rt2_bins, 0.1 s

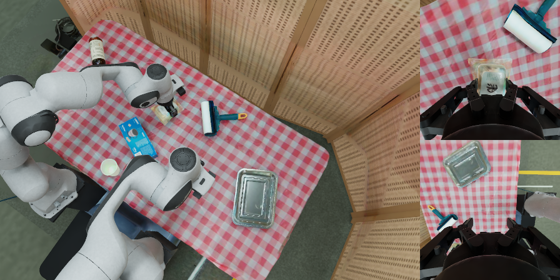R 327 -248 306, -1 0 -100, -100 -2 1, 85. L 542 58 115, -2 0 -100, -25 -97 1, 63. Camera 219 -420 1451, 23 17 -96, 60 -80 0

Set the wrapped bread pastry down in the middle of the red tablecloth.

0 128 128 128 128 128 128 0 124 124 127 128 128 128 66
